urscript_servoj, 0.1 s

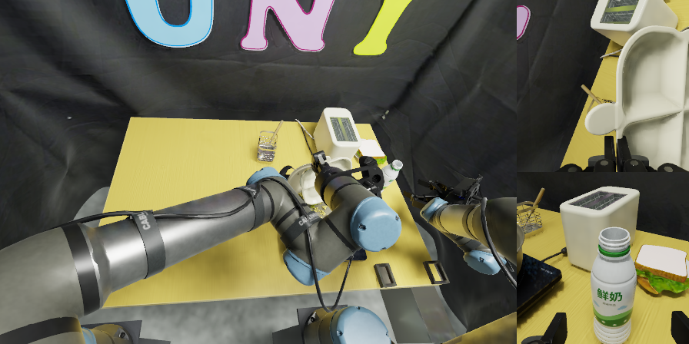R joints -141 -114 -118 -24 152 -74, 422 -665 152, 78 45 -44, 51 -86 1, 88. L joints -149 -105 -98 -30 132 23, 380 -248 326, 80 -7 -60, -57 -38 -72, 6. Camera 0 0 854, 56 -14 -82, -8 -99 12
servoj([-2.4671, -1.9935, -2.0573, -0.4109, 2.6465, -1.2865]) # right
rq_move(0) # right
servoj([-2.6090, -1.8282, -1.7142, -0.5302, 2.3013, 0.4095]) # left
rq_move(239) # left

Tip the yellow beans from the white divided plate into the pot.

servoj([-2.4718, -1.6872, -1.7225, -0.8068, 2.0076, 0.4920]) # left
rq_move(254) # left
